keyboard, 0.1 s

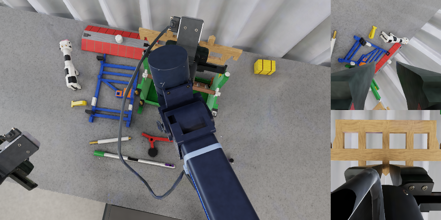R 58 457 259, 22 42 88, -97 2 24, 14. L -331 510 37, -1 76 65, -56 -55 62, 34. Camera 768, 1 98 21, 100 -1 0

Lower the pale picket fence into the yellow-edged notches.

R> f16 x14
